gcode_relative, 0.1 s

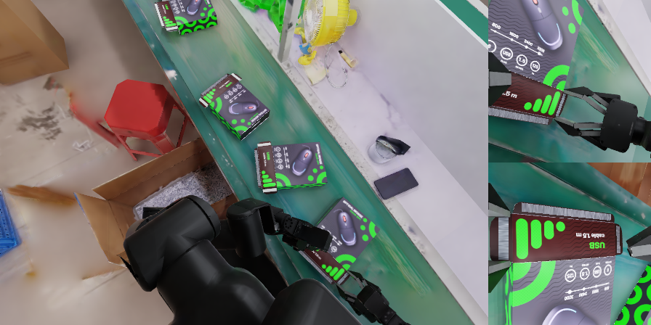R 251 -166 54, 5 58 -81, 99 4 10, 46. L 246 -11 114, 27 -67 -69, -93 -37 0, 0. Camera 93 144 920, 20 22 -95, 74 -67 0

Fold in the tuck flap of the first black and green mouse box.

T1 G91 G1 X-2.5 Y0.6 Z0.7 A1.2 B1.5 C-5.2 S35.5
T2 G91 G1 X-0.1 Y-4.1 Z-3.1
